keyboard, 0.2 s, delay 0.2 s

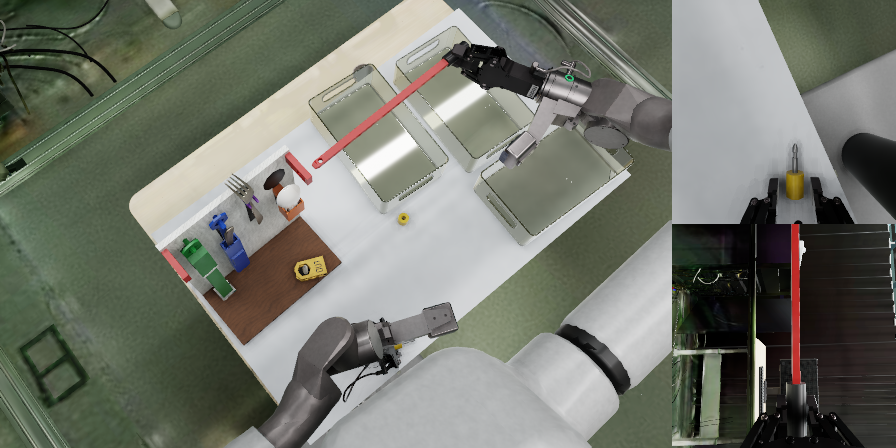R 194 905 571, -91 1 41, 0 -100 2, 18. L 102 1193 151, 33 94 9, 28 0 -96, 30. Camera 1206, 0 95 31, 100 0 0

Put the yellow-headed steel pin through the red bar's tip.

R> x18 L> d1 f2 s1 x30
